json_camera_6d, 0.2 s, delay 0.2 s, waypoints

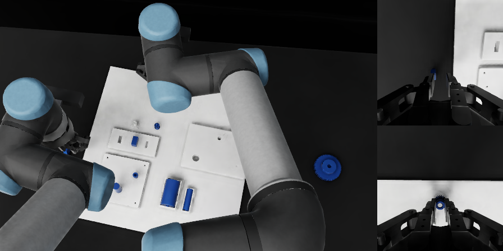R -56 -97 1122, 0 33 94, 98 19 -6, 14. L -274 47 1056, 0 33 94, 98 20 -7, 21. Camera 1069, 0 -32 -95
{"right": {"position": [-0.056, -0.097, 1.122], "rotation": [0.203, -0.924, 0.324, 0.979, 0.193, -0.063], "gripper": 0.014}, "left": {"position": [-0.274, 0.047, 1.056], "rotation": [0.209, -0.924, 0.322, 0.978, 0.197, -0.069], "gripper": 0.021}}

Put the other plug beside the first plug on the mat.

{"right": {"position": [-0.007, -0.090, 1.067], "rotation": [0.211, -0.927, 0.312, 0.978, 0.199, -0.069], "gripper": 0.000}, "left": {"position": [-0.138, 0.027, 1.058], "rotation": [0.194, -0.929, 0.315, 0.981, 0.183, -0.064], "gripper": 0.027}}
